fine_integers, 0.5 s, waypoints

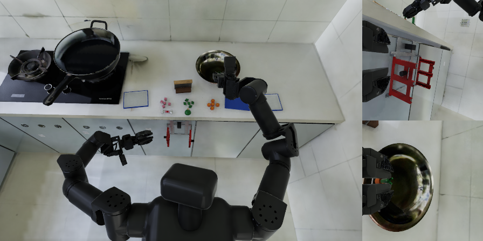R 727 -163 113, 82 8 -56, 10 -100 0, 9. L 448 217 -119, 36 -93 -10, -18 3 -98, 29. Camera -13 26 961, 47 1 -88, 3 -100 0
72736,-16300,11317,-27359,-1378,-14434,934,44840,21693,-11912,-5813,21528,-20095,2897

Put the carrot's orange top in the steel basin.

79582,-17440,5532,-27523,-982,-14329,0,43221,25559,-4680,-10908,20687,-18725,3790
